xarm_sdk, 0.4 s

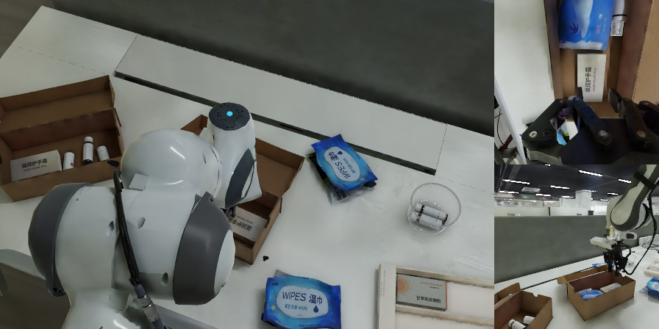R 501 54 124, -1 -1 -100, 99 -14 -1, 41. Camera -11 -160 1253, 47 17 -86, 34 -94 0
arm.set_servo_cartesian([500.7, 54.2, 124.3, -179.7, 0.4, 81.9])
arm.set_gripper_position(422)

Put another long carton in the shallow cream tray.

arm.set_servo_cartesian([505.6, 48.0, 71.0, -179.4, 0.1, 83.2])
arm.set_gripper_position(529)
